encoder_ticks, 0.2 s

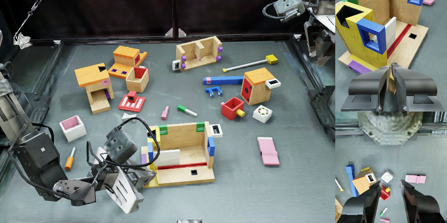R joints 0 -39 38 0 90 1, -3 -311 209, 1 1 -100, -100 0 -1, 29. L joints -49 31 21 73 63 -136, -189 65 31, 50 -71 -50, -82 -58 0, 0. Camera -562 8 586, 72 3 -70, 1 -100 -3
2046,1600,2480,2051,3068,2058,29,1488,2399,2284,2877,2769,500,0

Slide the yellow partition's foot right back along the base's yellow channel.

2046,1600,2480,2051,3068,2058,29,1489,2402,2282,2874,2772,503,0
